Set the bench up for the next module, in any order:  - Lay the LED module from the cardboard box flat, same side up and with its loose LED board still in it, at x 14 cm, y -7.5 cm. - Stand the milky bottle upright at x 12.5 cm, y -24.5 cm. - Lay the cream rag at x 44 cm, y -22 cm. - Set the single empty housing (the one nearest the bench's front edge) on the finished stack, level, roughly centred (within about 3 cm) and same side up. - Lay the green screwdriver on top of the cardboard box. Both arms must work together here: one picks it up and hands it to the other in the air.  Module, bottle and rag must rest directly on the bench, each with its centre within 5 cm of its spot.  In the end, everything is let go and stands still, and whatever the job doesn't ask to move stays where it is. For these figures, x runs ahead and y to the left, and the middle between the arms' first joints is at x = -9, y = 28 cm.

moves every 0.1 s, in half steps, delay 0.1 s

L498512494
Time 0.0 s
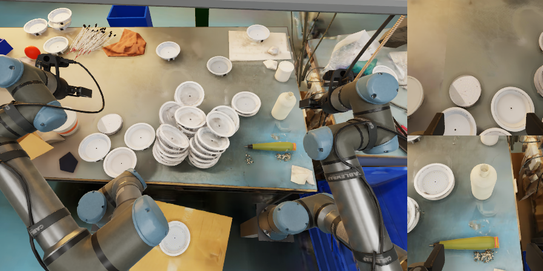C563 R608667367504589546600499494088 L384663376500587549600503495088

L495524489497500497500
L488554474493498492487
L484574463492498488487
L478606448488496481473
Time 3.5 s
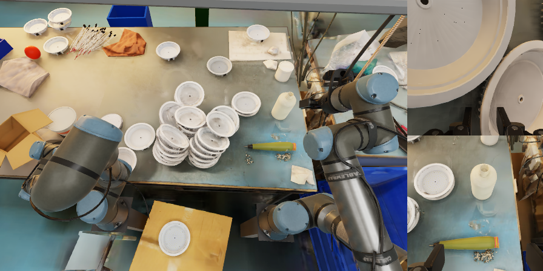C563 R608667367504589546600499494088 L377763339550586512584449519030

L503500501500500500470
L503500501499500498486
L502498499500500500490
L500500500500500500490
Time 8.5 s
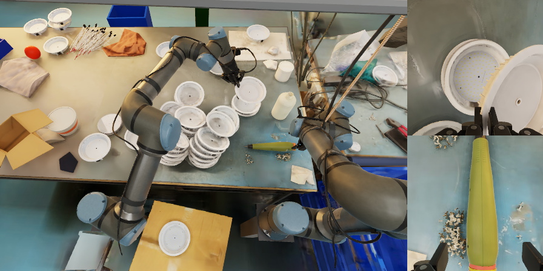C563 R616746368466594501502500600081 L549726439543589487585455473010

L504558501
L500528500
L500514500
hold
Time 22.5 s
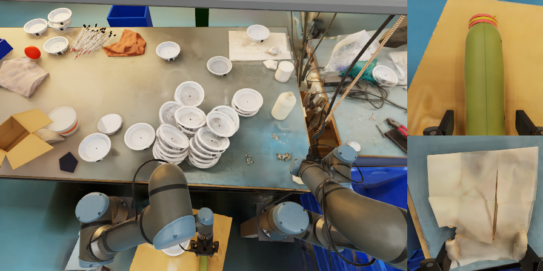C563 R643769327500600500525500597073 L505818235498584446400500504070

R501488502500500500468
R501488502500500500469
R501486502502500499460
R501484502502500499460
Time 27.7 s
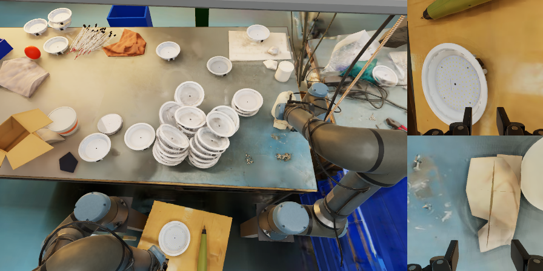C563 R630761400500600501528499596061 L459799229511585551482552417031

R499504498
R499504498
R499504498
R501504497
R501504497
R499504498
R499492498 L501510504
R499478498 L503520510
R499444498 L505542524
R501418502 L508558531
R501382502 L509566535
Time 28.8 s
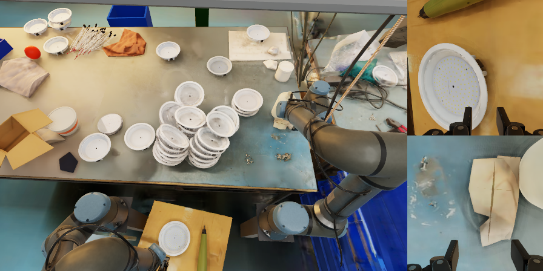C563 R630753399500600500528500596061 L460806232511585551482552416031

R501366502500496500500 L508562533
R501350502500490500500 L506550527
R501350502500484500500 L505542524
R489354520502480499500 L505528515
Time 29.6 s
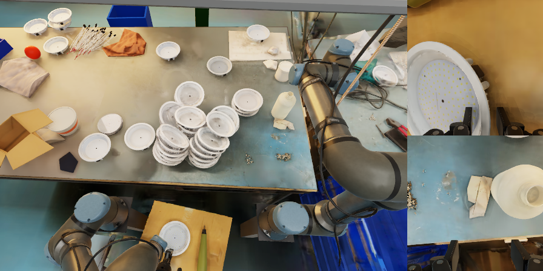C563 R624709411500600500510500600061 L462818239511585551482552417013

R455506585500488500500 L502498499500500500486
R470510559500494500500 L501500497498500501490
R478508543 L501500497498500501490
R491504518 L501500497500500500490
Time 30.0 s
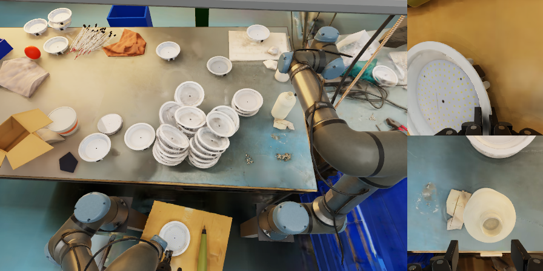C563 R618710423500600500505500600061 L462818239511586550481552416010

R497502509
hold
hold
hold
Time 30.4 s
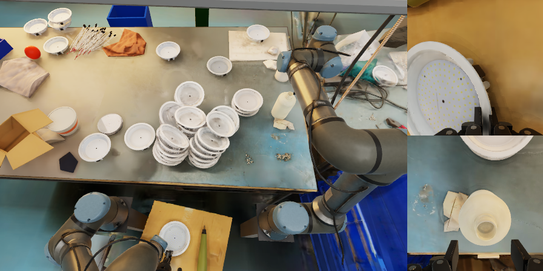C563 R617710424500600500505500600061 L462818239511585551481552417010

hold
R497512505498498501494 L502484499
R497522509500498500494 L502468499
R497544509500500500490 L503432501
R496560508 L505408503
R499564503 L521374512
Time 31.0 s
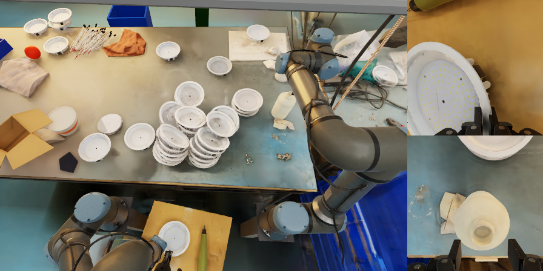C563 R617716426500600500504500600050 L462808239511585551481552417010

R498554501 L536362520
R500536500 L551354530499504498490
R500526500 L560358532500508500490
R500512500499500498460 L568360537500512500490
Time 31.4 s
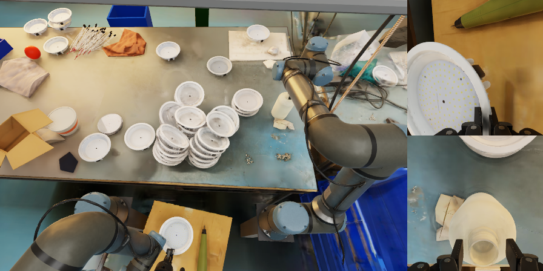C563 R617724426500600500504500600050 L470783243512585551480552417010

R499506498499500498460 L571362539500514500490
R499502498500500500460 L577372547499516498490
R499502498500500500466 L588378554500518500490
R499502498500500500466 L601400569500520500490
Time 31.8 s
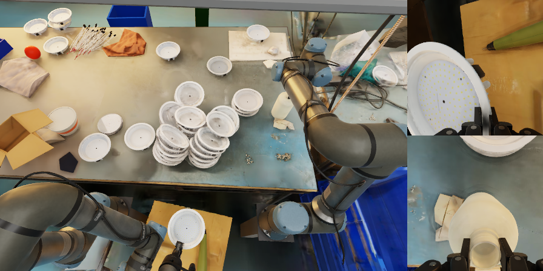C563 R617724426500600500504500600034 L484759251517586549472552419010

R499502498498500501467 L608414577500520500490
L615442588500520500490
L621458592500520500490
L625482597500522500490
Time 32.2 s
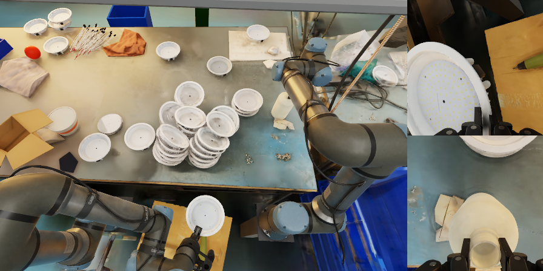C563 R617724426500600500504500600034 L504747266523586546461552424010

L623492598500522500490
L623500600500520500490
L623500600500520500490
L623500600500518500490
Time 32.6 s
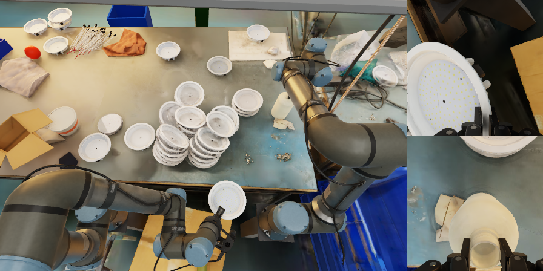C563 R617724426500600500504500600034 L527746284529586543452552429010

L623500600500518500490
L624500602500516500490
L624502602500514500490
L620510597500510500490
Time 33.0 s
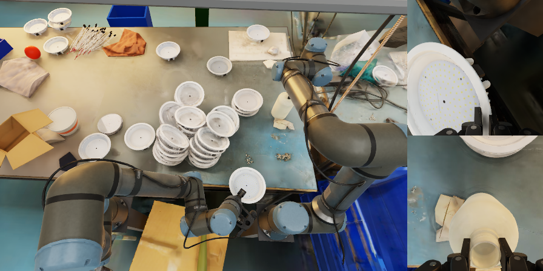C563 R617724426500600500504500600034 L549746302533586539444552435010

L617518594500506500490
L596538573
L577550558
L548550533
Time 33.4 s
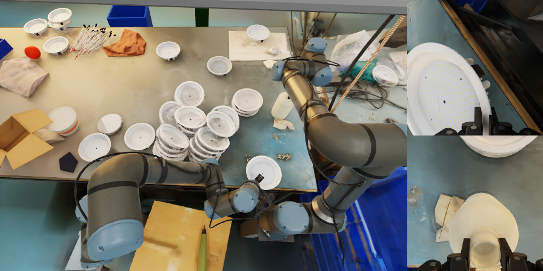C563 R617724426500600500504500600034 L568751315534586539443552436010

L533536525
L513518508
L506508506
hold
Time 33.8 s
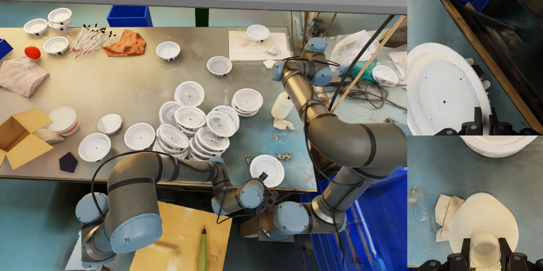C563 R617724426500600500504500600034 L572756318534586539443552436010

hold
R500486500 L501510502
R500472500 L503522501
R501436496 L503530501503500501490
R501410491 L501534502
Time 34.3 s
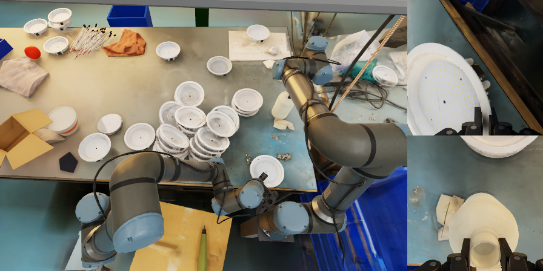C563 R617721426500600499504501600034 L572759319534586539443552437010

R504404446 L501524502
R508420405 L502516499
R511454360 L500508500
R513478352
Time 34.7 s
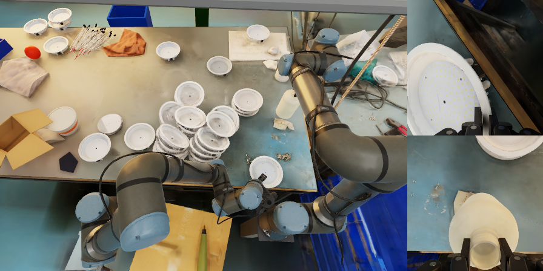C563 R618706412500600499504501600034 L572762319534585539442552437010

R512496343 L500500500500502500522
R513496347 L499500498500502500522
R513496347 L500500500500500500522
R513496347 L498500501500500500513
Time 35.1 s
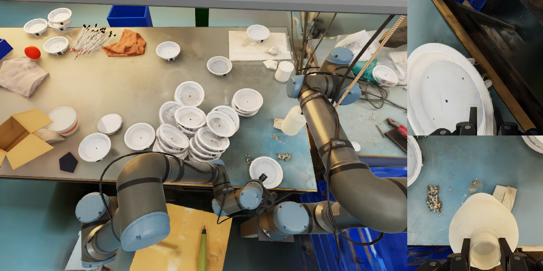C563 R620706383500600499504501600034 L572762319534585539442552438032

R513496347
R513498347
R513498345
R513498345
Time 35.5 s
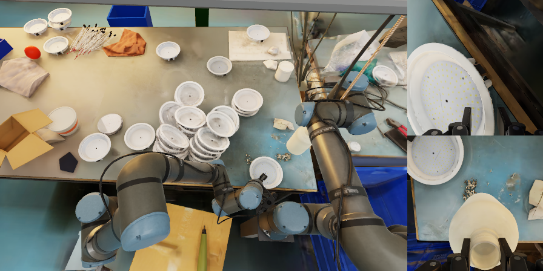C563 R622706355500600499504501600034 L572762319534585539442552438032

R512508356
R512520364
R508546405
R505562442
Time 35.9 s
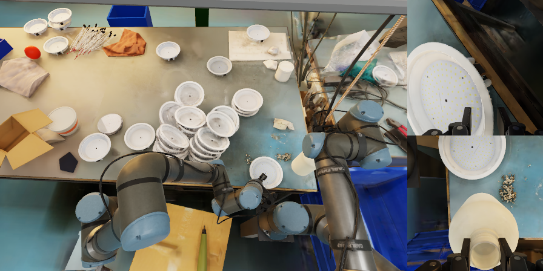C563 R624709330500600499504501600034 L572762319534585539442552438032

R503558482
R502542493
R503518501
R500510500
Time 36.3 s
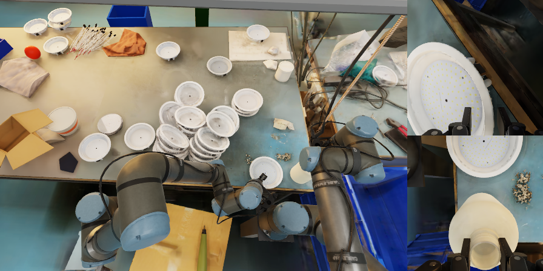C563 R625718328500600499504501600034 L572762319534585539442552438032

hold
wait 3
R501508502 L496488493
R502516499 L490474488
R502524499 L475442479
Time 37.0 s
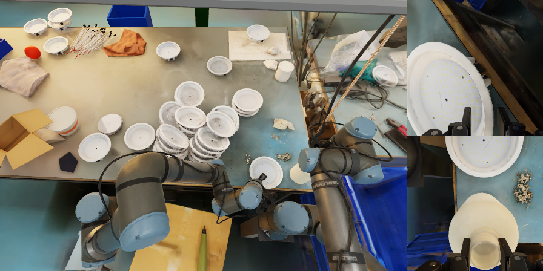C563 R625719328500600500504500600034 L571760318534585539442552437032

R502526499 L462418472
R501520502 L442388476500498500527
R500514500 L433374485500498500527
R500506500 L434382495500500500540
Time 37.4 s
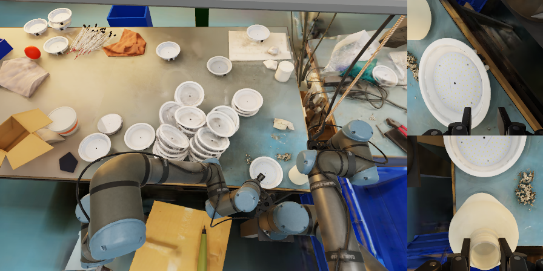C563 R625723328500600500504500600034 L562742314534585539442552437046

L442400501500500500529
R500498500502500499527 L461436502500500500521
R500498500500500500527 L473456502500500500509
R500498500500500500527 L490482501500500500505
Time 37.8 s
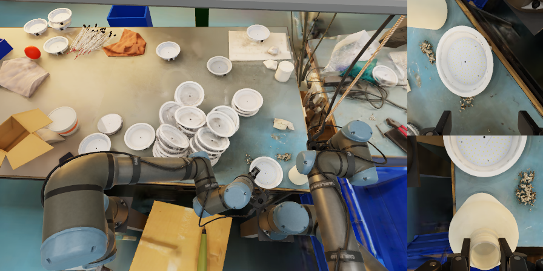C563 R625723328500600500504500600043 L554728314534585539442552437079

R500500500500500500518 L496492501
hold
hold
hold
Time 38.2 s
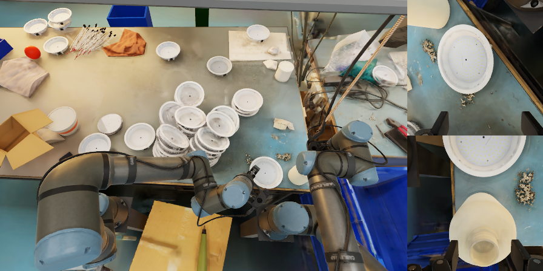C563 R625723328500600500504500600061 L553727314534585539442552437080

hold
R500488500500500500506
R500476500500500500506
R500442500500500500523
R500420500500500500518
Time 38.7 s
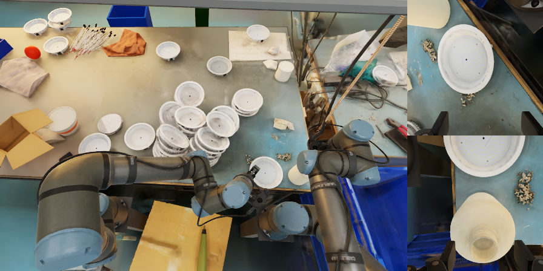C563 R625719328500600500504500600068 L553727315534585539442552437080

R500404500500500500520
R500410500500500500507
R500432500
R501454502
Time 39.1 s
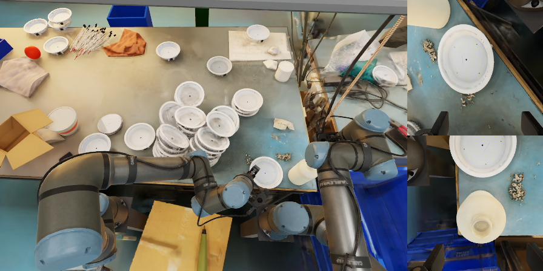C563 R625703328500600500504500600088 L553727315534585539442552437080

R500482500
R500492500
hold
hold
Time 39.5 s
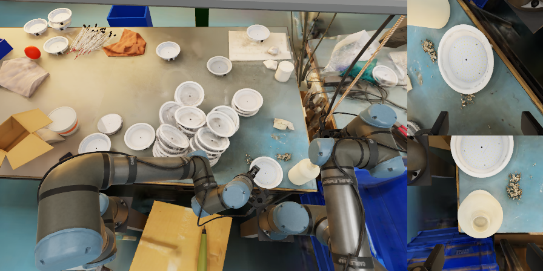C563 R625701328500600500504500600088 L553727315534585539442552437080

hold
hold
hold
hold
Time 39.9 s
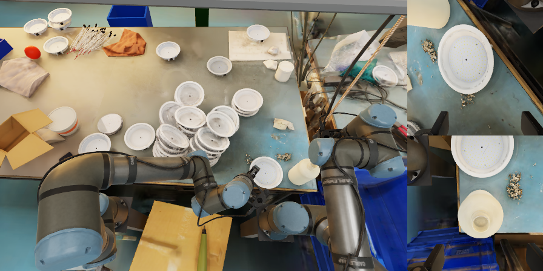C563 R625701328500600500504500600088 L553727315534585539442552437080

hold
hold
hold
hold
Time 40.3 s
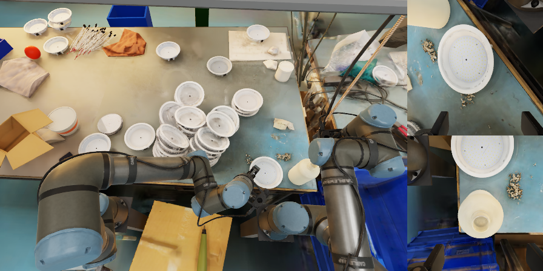C563 R625701328500600500504500600088 L553727315534585539442552437080

hold
hold
hold
hold
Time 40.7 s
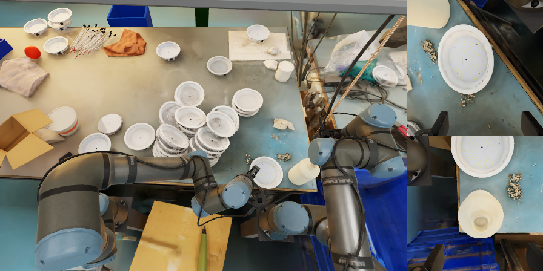C563 R625701328500600500504500600088 L553727315534585539442552437080

done
